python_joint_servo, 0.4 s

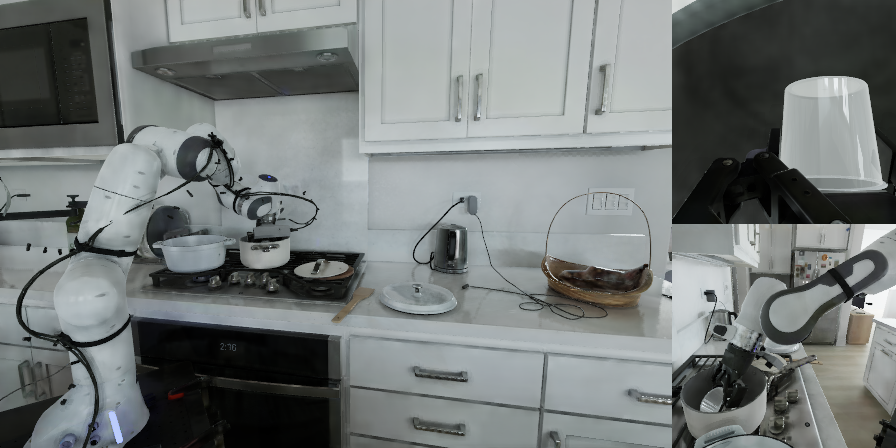R joints -1 21 41 -110 9 147 -53, 527 463 96, 8 46 -88, -99 17 0, 62. Camera 79 -820 398, 52 84 -14, 85 -53 -1
arm.servo_j([-0.009, 0.369, 0.710, -1.926, 0.165, 2.568, -0.918])
arm.gripper.move(0.062)

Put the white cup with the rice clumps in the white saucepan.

arm.servo_j([-0.008, 0.372, 0.710, -1.919, 0.165, 2.563, -0.916])
arm.gripper.move(0.028)
